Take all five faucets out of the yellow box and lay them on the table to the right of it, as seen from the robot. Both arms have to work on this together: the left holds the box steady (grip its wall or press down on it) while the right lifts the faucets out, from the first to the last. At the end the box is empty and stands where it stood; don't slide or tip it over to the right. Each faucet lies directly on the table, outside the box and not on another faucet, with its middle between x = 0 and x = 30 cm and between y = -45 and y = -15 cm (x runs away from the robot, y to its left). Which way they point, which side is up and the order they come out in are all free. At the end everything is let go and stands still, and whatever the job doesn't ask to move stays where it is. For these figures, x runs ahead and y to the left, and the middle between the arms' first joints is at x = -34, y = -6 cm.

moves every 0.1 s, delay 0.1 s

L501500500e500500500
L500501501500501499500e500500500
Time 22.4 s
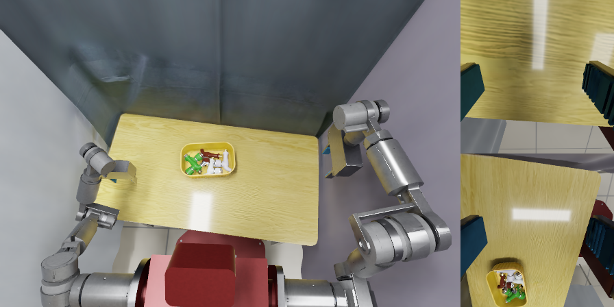C568 R580695321500600498497498400074e579609259 L394756325500600499600500499074e378727286

L503502502500504497500e501501499
L506503503500505496500e503502499
L508504504499507494500e504502499
L511505505500509492500e505502499
L514506506501510491500e506503499
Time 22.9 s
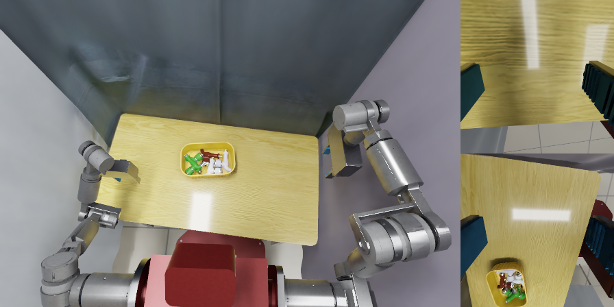C568 R580695321500600498497498400074e579609259 L398758327510600498598490485074e380727286

L516506507501511490500e507503499
L517506508501512489500e508503499
L519506508502513488500e509503499
L521505509504514486500e509504498
L523505509505514485500e510504498
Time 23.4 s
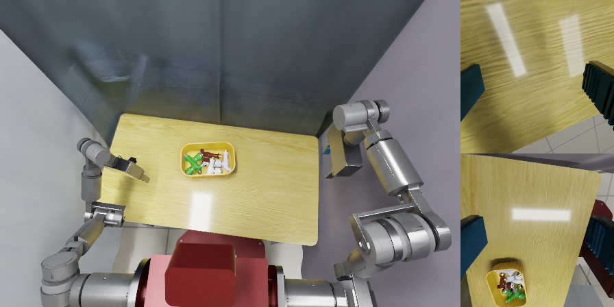C568 R580695321500600498497498400074e579609259 L409761331531595496587470460074e385729286

L523505510506514485500e511504498
L524504511508514484500e512504498
L525503511509513483500e512504497
L525502511510512483500e513504497
L525501511512512484500e513504497
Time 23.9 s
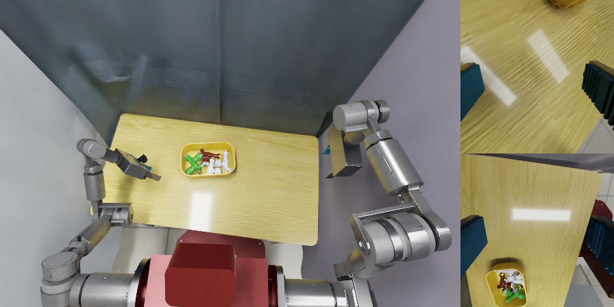C568 R580695321500600498497498400074e579609259 L424763336558581497560455434074e391732284

L525500512513511484500e513504497
L524500512513509483500e513503497
L523499512514508484500e513503497
L522498512515506485500e513503496
L521498512516504485500e513503496
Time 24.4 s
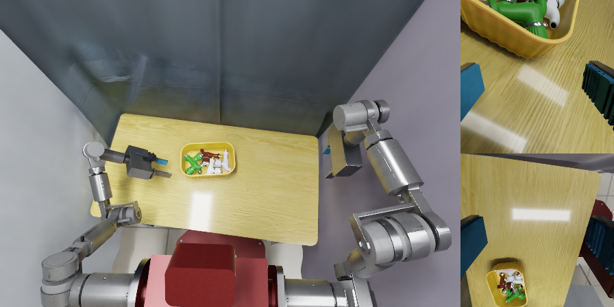C568 R580695321500600498497498400074e579609259 L438762342580559503531461413074e399733283

L519498512515503486500e513502496
L517498512515502488500e512501498
L516498511515501489500e511501497
L514498510513500490500e510501497
L512498510512499491500e509501497
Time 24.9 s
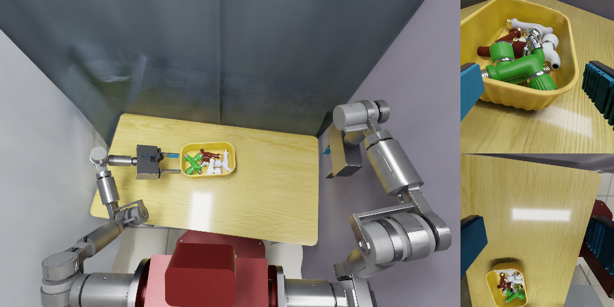C568 R580695321500600498497498400074e579609259 L449760347593536512520481404074e406734281

L511499509512498492500e509501497
L509500508510498493500e509501497
L507500507508497494500e507500498
L505500505507497496500e506501497
L504500504506498497500e504501498
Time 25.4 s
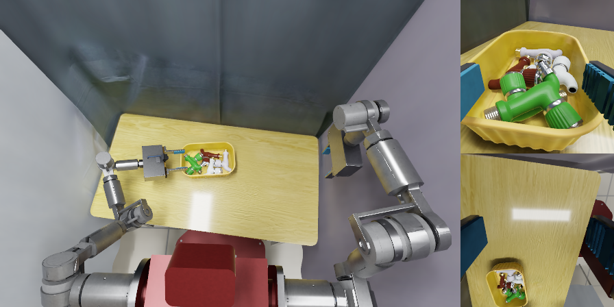C568 R580695321500600498497498400074e579609259 L454759351596520521522497402074e410734279

L502501503504499498500e502500500
L499501502e500500500
L498501501e499500500
L498502501
L497502501
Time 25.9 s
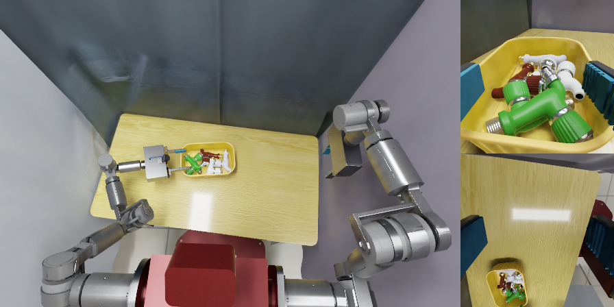C568 R580695321500600498497498400074e579609259 L456759351596517522522500403074e411734279

L497502501
L497502501
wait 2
R500500500500500500467 L498503498500499500500
R500500500500500500467 L497506496
R500500500500500500487 L497506495
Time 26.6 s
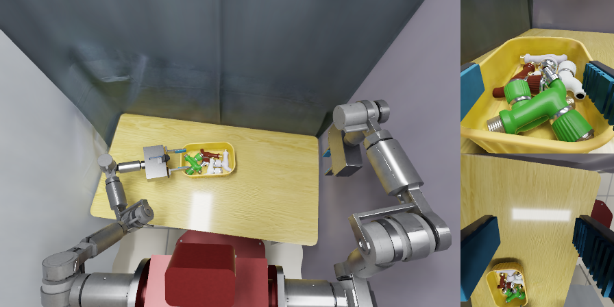C568 R580695321500600498497498400045e579609259 L455760351596517523523500403074e411735278

L498505496501499499500
L498505497
L498505497e493507492
L498504497e493507492
Re507500500 L499505498
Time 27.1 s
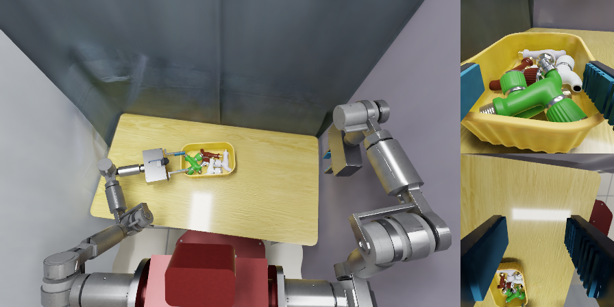C568 R580695321500600498497498400042e579609259 L454762349596516524524500403074e410737276

Re507500500 L500504500
L500504500
L499504500
L499504500
L500503500e494504495
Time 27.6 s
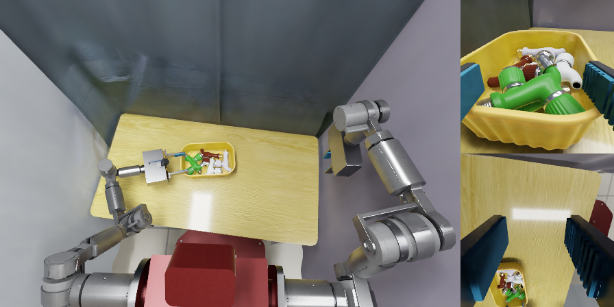C568 R580695321500600498497498400042e580609259 L454763349596515524524500403074e408738275

L500504500e493505495
L499504500
L499504500
L499505500
L499505500
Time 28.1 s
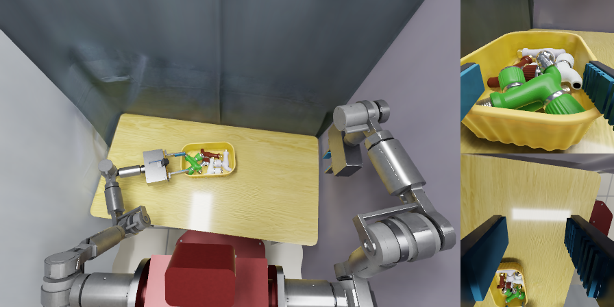C568 R580695321500600498497498400042e580609259 L454764349596514524524500403074e406739274

L499505500
L499506499
L499507499e494504495
L499507500e493504495
L499507499
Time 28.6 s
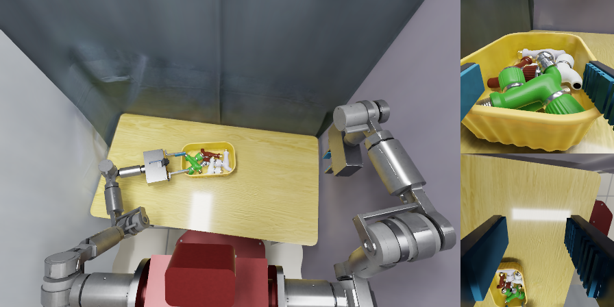C568 R580695321500600498497498400042e580609259 L454764349596513524524500403074e405739274

L499507499
L499506499
L498506500
L498506499
L499506499
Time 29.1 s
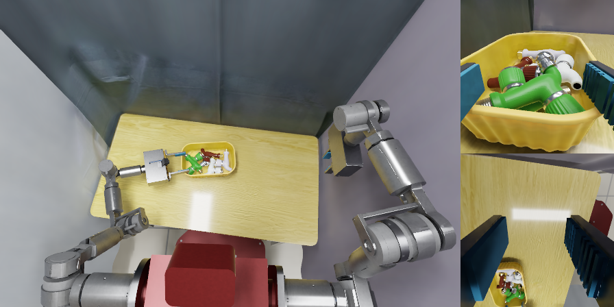C568 R580695321500600498497498400042e580609259 L454764350596512524524500403074e404739274

L499506499
L498506499
L498506499
L499506499
R500498501500501500500e500500500 L499506499
R500492504502504501500e499499498 L498506499
R499483508504508502500e498498495 L499506499
R499472511506511503500e496497492 L499506499
R499463514508514504500e495496490 L498506499
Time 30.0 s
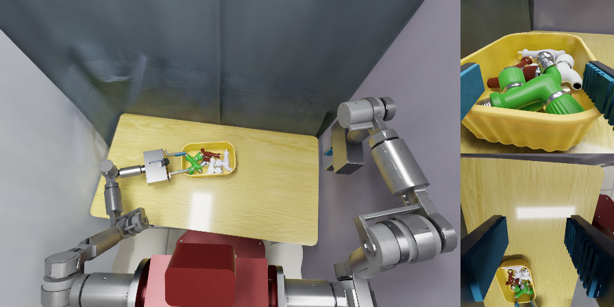C568 R580690323498600502489502401042e580608258 L454764350596512524524500403074e404740274

R499454515510517505500e494496488 L498506499
R499445514512518507500e494495486 L499506499
R499437512513519508500e493495484 L499506499
R498429509515520509500e491495483 L498506499
R497422503516520509500e490495481 L499506499
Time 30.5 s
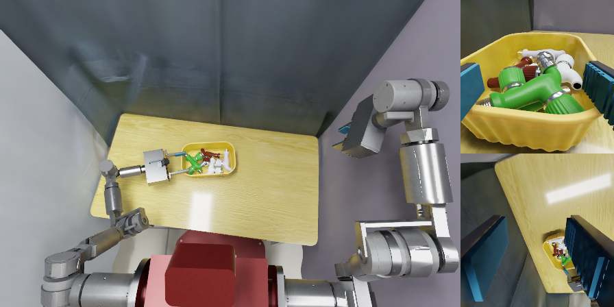C568 R580658331491595528452520415042e576606250 L454764350596512524524500403074e404740274

R497416495517519510500e490496480 L499506499
R495414486519518510500e489496478 L498506499
R493413477520516509500e488497476 L499506499
R490414466520515508500e489498478 L499506499
R487418457520513507500e489499478 L498506499
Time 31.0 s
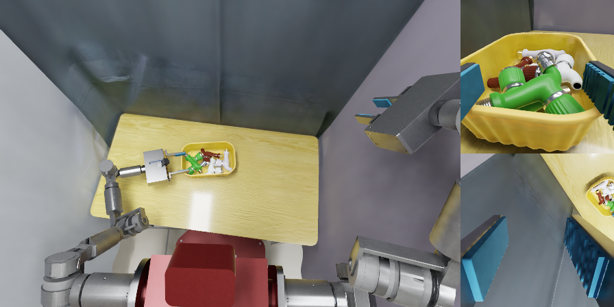C568 R576613322491578562424535446042e570604239 L454764350596512524524500403074e404740274

R484425448520512505500e489500478 L498506499
R482435442519511504500e488501478 L499506499
R479445437519511502500e488502478 L499506499
R478457435518511500500e486503478 L498506499
R476468436517510498500e486504479 L498506499
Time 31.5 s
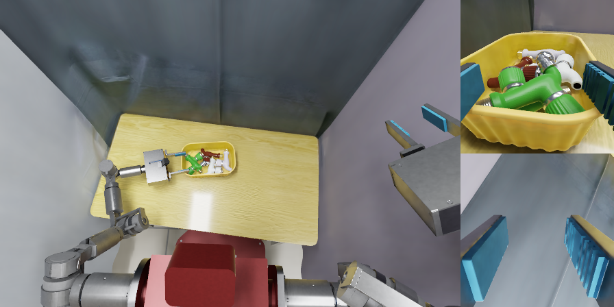C568 R567582295502553585413543475042e564604228 L454764350596512524524500403074e404740274

R477478438516511497500e487504479 L499506499
R478488441515512496500e488505481 L499506499
R480495447514512495500e490505483 L498506499
R483501453513511495500e490505484 L498506499
R486505459511512495500e490506485 L499506499
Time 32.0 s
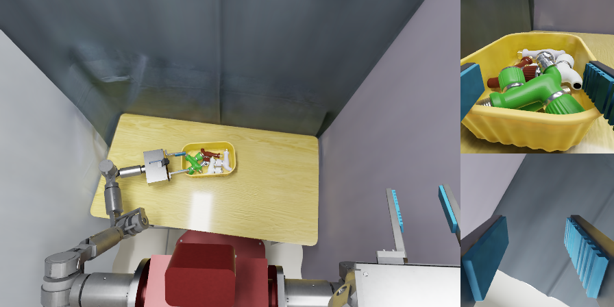C568 R553574262526524593415552510042e557607218 L454764350596512524524500403074e404739274

R489507465510512496500e490506485 L499506499
R492508470509511497500e492505489 L498506499
R494508476507509497500e494504492 L499506499
R495507481506507497500e495503494 L499506499
R497505487505506498500e497502496 L498506499
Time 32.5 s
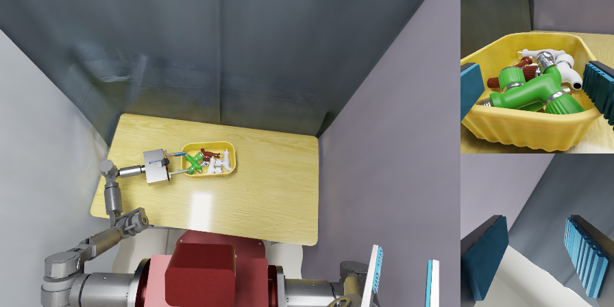C568 R549578248544508590423554533042e553609213 L454764350596512524524500403074e404739274

R499503493503504499500e499501497 L499506499
R500501497e500500499 L499506499
L498506499
L498506499
L499506499
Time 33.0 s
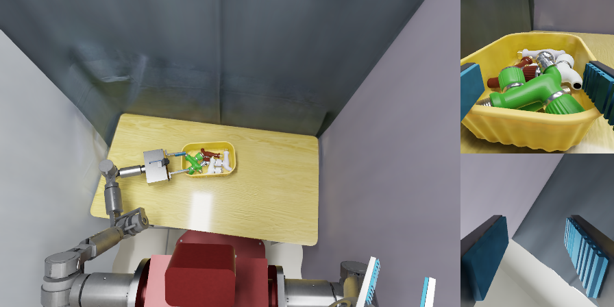C568 R548578246547505588424554537042e552610211 L454764350596512524524500403074e404739274

L499506499
L498506499
L498506499
L499506499
L499505499
R501499498501500501500e500500499 L498506499
R506497490504503503500e500502494 L498506499
R514493478509507506500e499504488 L499506499
R520491466514510509500e498506482 L499506499
R526492455518513513500e497509477 L498506499
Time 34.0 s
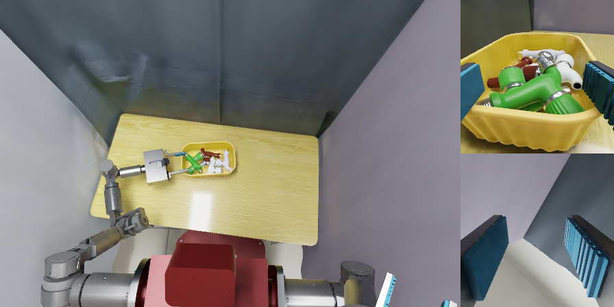C568 R553576237554498584425544550042e551612206 L454764350596512524524500403074e404739274

R531494442522515516500e496512473 L498506499
R534500431525516519500e495516470 L499506499
R536509421528516521500e495519468 L499506499
R537521412531516524500e495521467 L498506499
R535535407534516526500e494524467 L498506499
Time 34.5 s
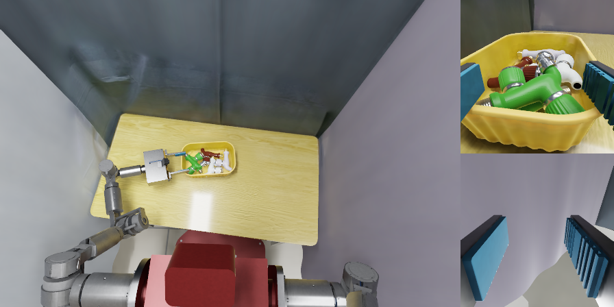C568 R570579199579487560439486578042e549620192 L454764350596512524524500403074e404739274

R532551406536516528500e495526469 L499506499
R528567409537515529500e495528470 L499506499
R522581416538513530500e495530472 L499506499
R514592428538511530500e494532474 L499506499
R507599440538509530500e494533476 L498506499
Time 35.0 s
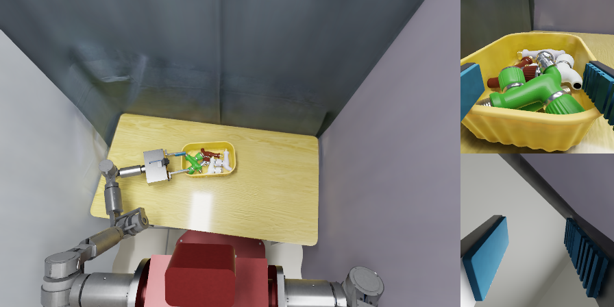C568 R582615153595502531485416552042e545635177 L454764350596512524525500403074e404739274

R501603455537507529500e494533479 L498506499
R494602470535506528500e495533481 L499506499
R489597483533504527500e496531484 L499506499
R486588495531503524500e495528487 L498506498
R485577503528501521500e494524491 L498506498
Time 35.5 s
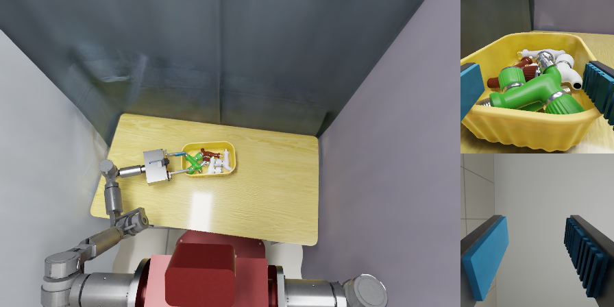C568 R579667139591528532533406489042e543650168 L454764350596512524525500403074e404739274

R484564508523501518500e497521492 L499506499
R487550511518500515500e497515496 L499506499
R489534509513500511500e498511497 L499506499
R493519506508500506500e500508497 L498506499
R498507502503500502500e499503499 L498506499
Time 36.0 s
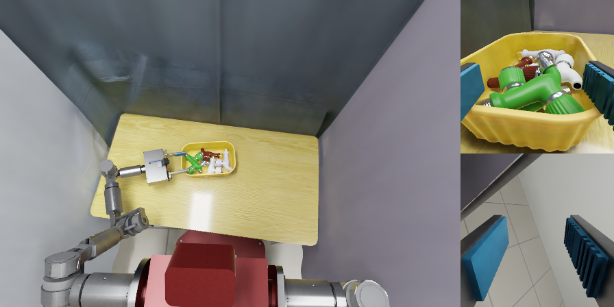C568 R572689143584537541552423463042e541658165 L454764350596512524525500403074e404739274

L499506499
L499506498
L499506498
L498506499
L498506499
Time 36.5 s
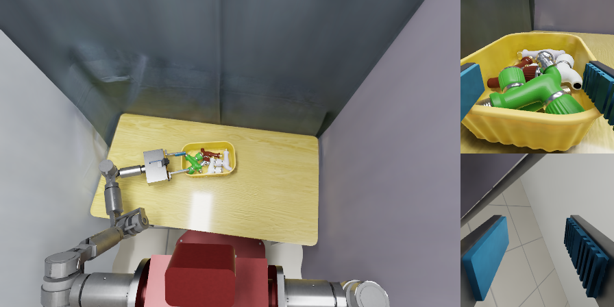C568 R572690143583537541553424462042e542658165 L454764350596512524525500403074e404739274

L499506499
L499506499
L499506498
R500503501501500500500e500502499 L498506499
R502512501504500502500e501505498 L498506499
R504524502509500505500e502508497 L499506499
R505536505513500508500e501511496 L499506499
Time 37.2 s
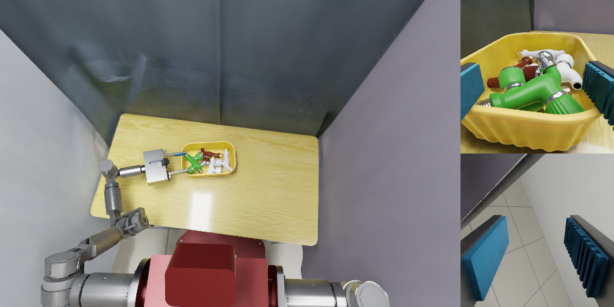C568 R573695144582537543555428457042e542661164 L454764350596512524525500403074e404739274

R505547510516500511500e501513497 L499506498
R505558518518499514500e500516497 L498506498
R503566527520497516500e502519496 L498506499
R499572538521494517500e504524494 L499506499
R495575551521491519500e504527495 L499506499
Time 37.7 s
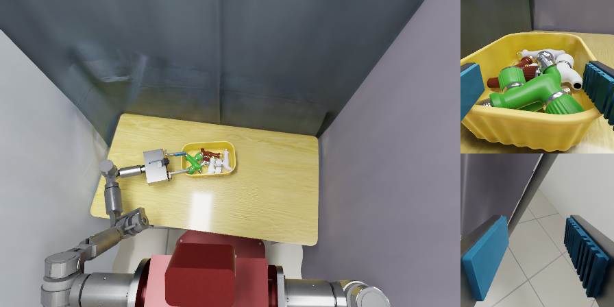C568 R575727155570538560571462440042e543670162 L454764350596512524525500403074e404739274

R489574564521488520500e503527497 L499506499
R482570576520484519500e504530498 L498506498
R475563586519481517500e504532499 L498506499
R469553592517478515500e504532501 L499506499
R464542595515475511500e504533502 L499506499
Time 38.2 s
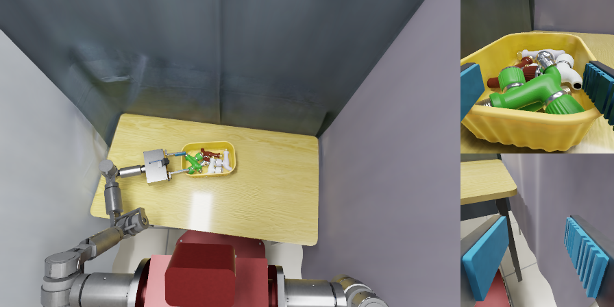C568 R566762196535529589592509461042e545686161 L454764350596512524525500403074e404739274

R461531594514473506500e505533504 L498506499
R459521591513473502500e505534506 L499506498
R460512587511473497500e505532507 L499506498
R463505581510475492500e504531509 L498506499
R469499574510478487500e504530510 L499506499
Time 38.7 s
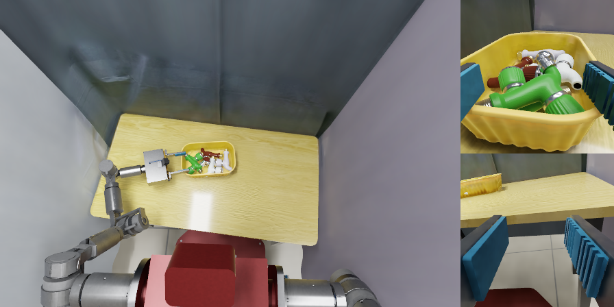C568 R547772244487509599599512511042e547702164 L454764350596512524525500403074e404739274

R475495569510481484500e504529511 L499506499
R482491563510485483500e504527512 L498506498
R488487556509489482500e504524512 L499506498
R494485550509492482500e504521511 L499506499
R498484544508494484500e503519511 L498506499
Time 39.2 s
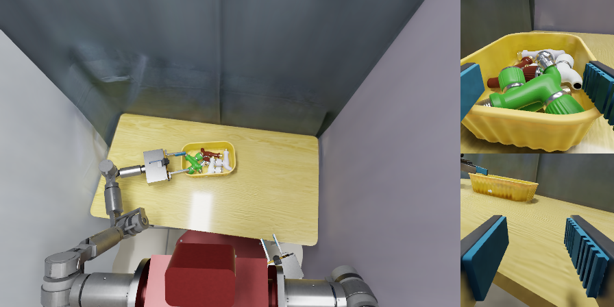C568 R539767276464502593591477536042e549715169 L454764350596512525525500403074e404739274

R501484537507496486500e503516510 L499506499
R503485530507498488500e502512508 L499506499
R503488521505499491500e501509506 L498506498
R502493512503500495500e501504503 L499506498
R500497504e500501501 L499506499
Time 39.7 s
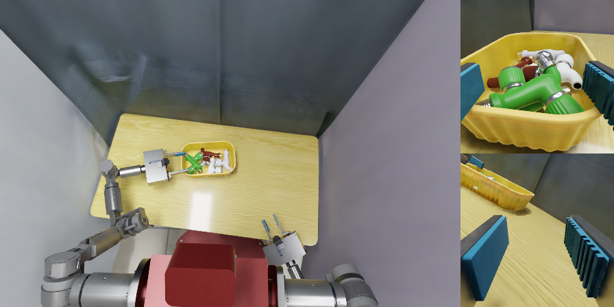C568 R541761290460500592583458536042e551721173 L454764350596512524525500403074e404739274

L498506499
L498506499
L499506498
L499506498
L499506499
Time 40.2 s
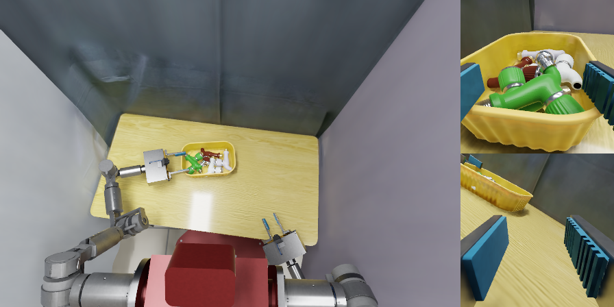C568 R541760290460500592583457536042e551722173 L454764350596512525525500403074e404739274

L499506499
L499506498
L498506499
R501499502e500501501 L498506499
R503497509501502501500e500504503 L499506498
R505494518503505503500e500508507 L499506499
R506491527504507505500e499512511 L499506499
R508489534505509506500e498515514 L499506498
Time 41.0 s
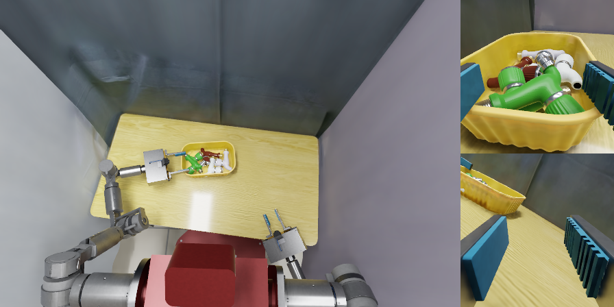C568 R543758297466495594586459529042e551725177 L454764350596512524525500403074e404739274

R509487539505511507500e498517518 L498506498
R510486544505512509500e498519522 L498506499
R509486548504511511500e498521526 L499506499
R506487551502511512500e498522530 L499506499
R501489552501510513500e497522533 L499506499
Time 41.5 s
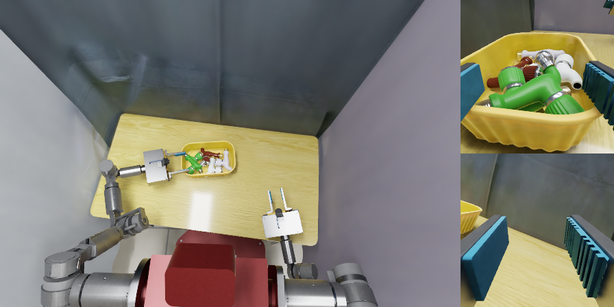C568 R548751321488484598596472507042e550735189 L454764350596512524525500403074e404739274

R495491554499508514500e497521538 L499506498
R488493555497505514500e497520541 L498506498
R478494555495502514500e497518544 L498506499
R467496554492499513500e497515547 L499506499
R455496552491496512500e497512549 L499506499
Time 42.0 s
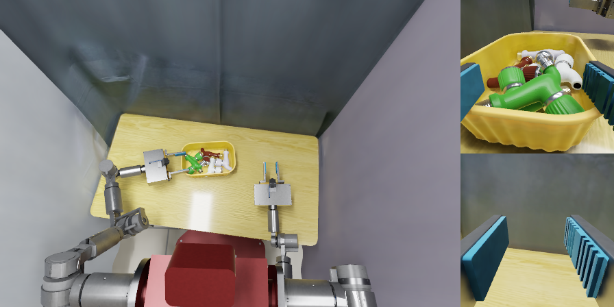C568 R542749346499489599600495500042e549744208 L454764350596512524525500403074e404739274

R444495548490492509500e497508552 L499505498
R435494542489488507500e498504552 L498506498
R428493534488485504500e497500553 L499506499
R424492525488483501500e497495552 L499506499
R422492516488481498500e497492551 L498506499
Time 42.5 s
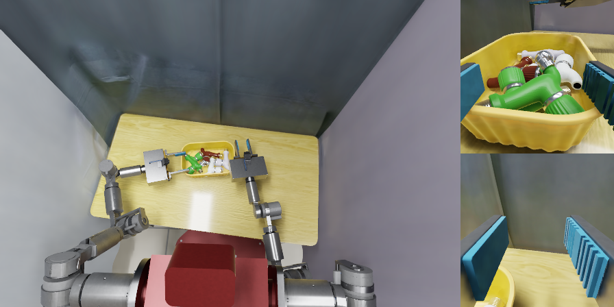C568 R510748369480509598598510519042e549746234 L454764350596512525525500403074e404739274

R425493507489480494500e497488550 L499506499
R430494498490479492500e498485547 L499506498
R437496491491479490500e498482545 L498506498
R445498486492480488500e498480542 L499506499
R455500483493481486500e498478539 L499506499
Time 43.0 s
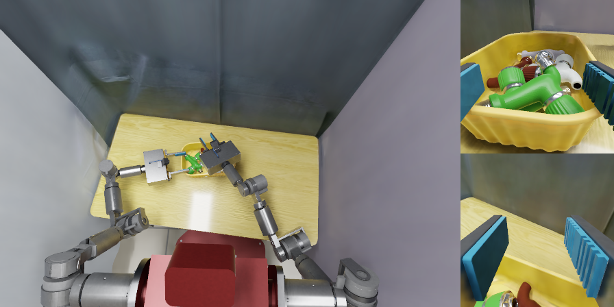C568 R470746369447535577583504556042e549738261 L454764350596512525525500403074e404739274

R466501481493482486500e499477535 L498506499
R475502480494484486500e499477531 L499506499
R483502481495485487500e499477527 L499506498
R489502482496487487500e499478523 L499506498
R494501484496489489500e499480520 L499506499
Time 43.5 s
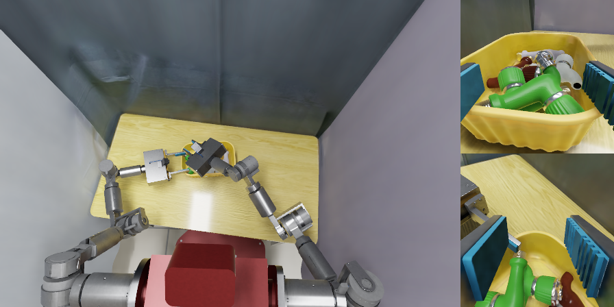C568 R457747360439555557564493576042e548728275 L454764350596512525525500403074e404739274

R497501487497491490500e499483516 L498506499
R500501491498493492500e499486512 L498506498
R501500493498495495500e500490508 L499506499
R501500496499498497500e500494505 L499506499
Re500498502 L499506498
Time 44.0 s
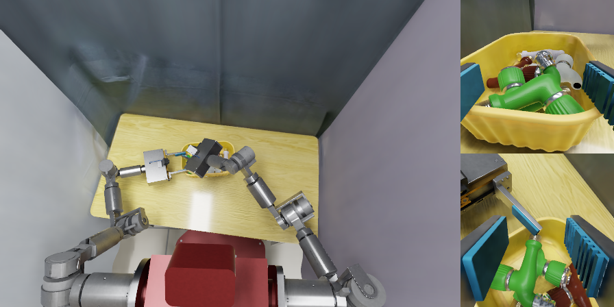C568 R456748354441567545552489585042e548721282 L454764350596512524525500403074e404739274

L498506499
L498506499
L499505498
L499506498
L499506499
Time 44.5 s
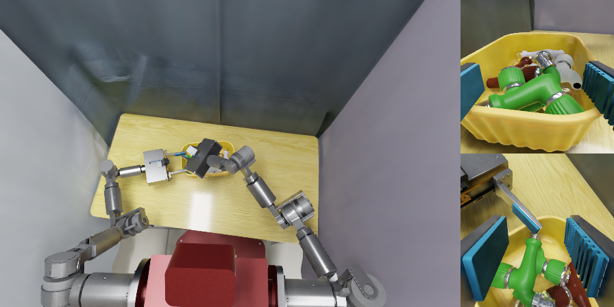C568 R456748354441567545552488585042e549720282 L454764350596513525525500403074e404739274

L499506499
L498506498
L498506498
R501506500 L499506499
R502512499500499499500 L499506499
R503514498 L499506498
R503514499501500499500 L499506499
R502511499 L498506499
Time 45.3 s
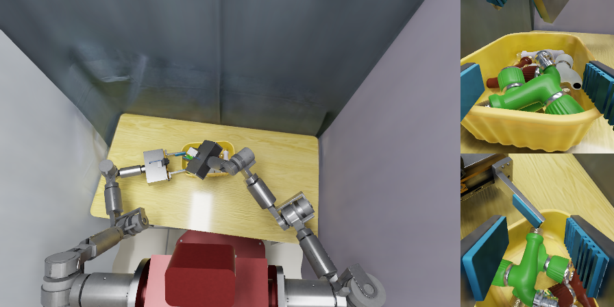C568 R457753353442568545551488585042e549722281 L454764350596512524525500403074e404739274

R502511499501500499500 L498506498
R503512499 L499505498
R504514499501499498500 L499505499
R503514499 L499506499
R502511499 L499506498
